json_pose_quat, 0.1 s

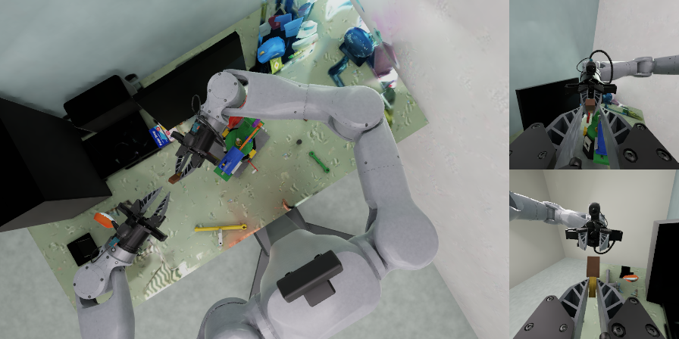R 358 161 337, -46 87 -17, 89 44 -14, 7. L 337 207 364, 43 -90 -8, -89 -44 14, 22. Camera 247 5 1154, 4 -2 -100, -50 -87 0
{"right": {"position": [0.358, 0.161, 0.337], "rotation": [0.574, -0.440, -0.625, -0.295], "gripper": 0.007}, "left": {"position": [0.337, 0.207, 0.364], "rotation": [0.402, 0.647, -0.345, 0.548], "gripper": 0.022}}

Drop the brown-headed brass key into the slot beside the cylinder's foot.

{"right": {"position": [0.358, 0.162, 0.337], "rotation": [0.575, -0.440, -0.624, -0.295], "gripper": 0.000}, "left": {"position": [0.343, 0.197, 0.362], "rotation": [0.400, 0.649, -0.346, 0.547], "gripper": 0.032}}
